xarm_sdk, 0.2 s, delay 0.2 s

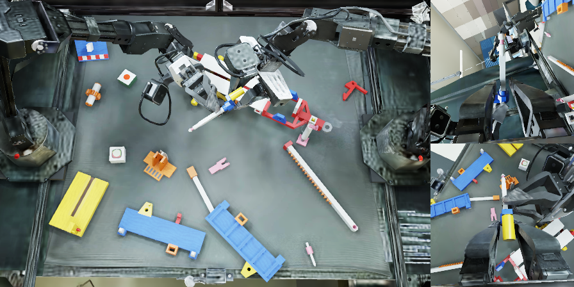R 14 -34 250, -30 57 -77, 88 47 0, 18. L 1 3 234, -87 -50 0, 16 -28 -95, 19. Camera -362 5 993, 35 0 -93, 1 -100 0
right.set_servo_cartesian([13.7, -33.7, 250.4, -179.9, -39.8, 117.9])
right.set_gripper_position(248)
left.set_servo_cartesian([0.5, 2.7, 234.2, -89.8, 18.6, 120.0])
left.set_gripper_position(266)

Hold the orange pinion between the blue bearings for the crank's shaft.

right.set_servo_cartesian([13.7, -33.8, 250.9, -179.9, -39.8, 117.9])
right.set_gripper_position(0)
left.set_servo_cartesian([33.4, 20.7, 234.3, -90.0, 20.5, 120.5])
left.set_gripper_position(273)
